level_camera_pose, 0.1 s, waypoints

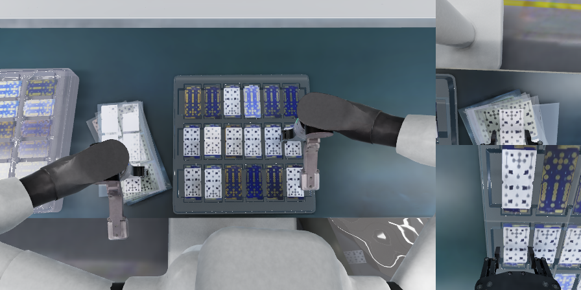R 207 1098 214, 0 100 0, -100 0 -2, 46. L -228 1093 117, 0 100 0, -100 0 -8, 49. Camera 1137, 0 98 18, 100 0 0
R552775304500600500400500498046 L443773279500600500400500492049

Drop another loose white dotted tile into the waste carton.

R551775304500600500400500497048 L443773279500600500400500493048
